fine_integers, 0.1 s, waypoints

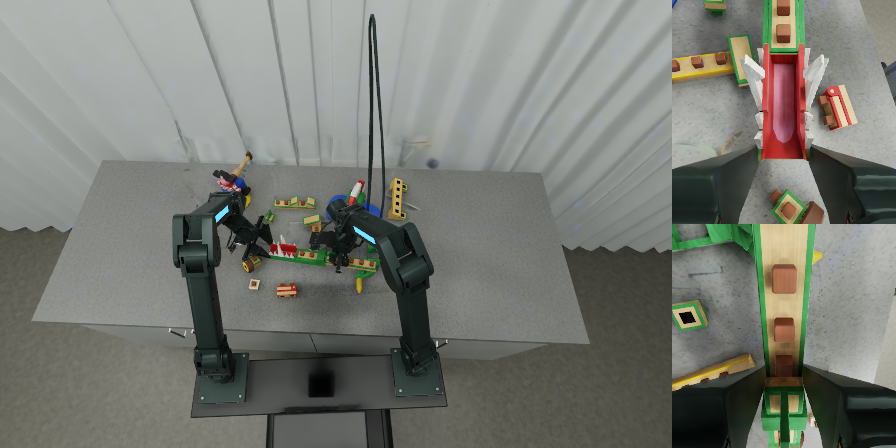R 312 -56 117, -13 23 -96, -96 22 18, 31. L 359 162 101, -26 -51 -82, -96 22 17, 42. Camera -93 -45 1137, 46 -1 -89, -3 -100 -1
31245,-5629,11732,-18949,24151,4066,3131,35877,16248,10102,16467,-19589,3204,4189

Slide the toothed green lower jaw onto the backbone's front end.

31187,-5656,11661,-18994,24266,3922,1506,35929,16094,10136,16472,-19585,3210,5968
